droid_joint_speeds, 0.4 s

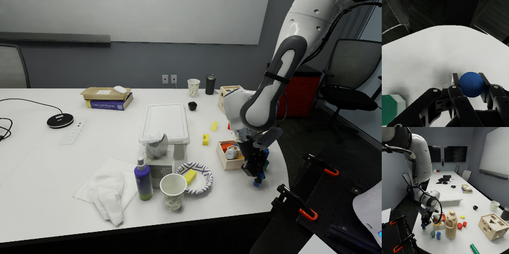R joints -28 44 19 -133 -29 139 17, 307 -21 51, -55 0 -84, 0 100 0, 29. Camera 178 515 605, 56 -60 -57, -71 -71 4

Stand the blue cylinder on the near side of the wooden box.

[0.02, 0.09, -0.04, 0.04, -0.06, 0.06, 0.03, 1.00]
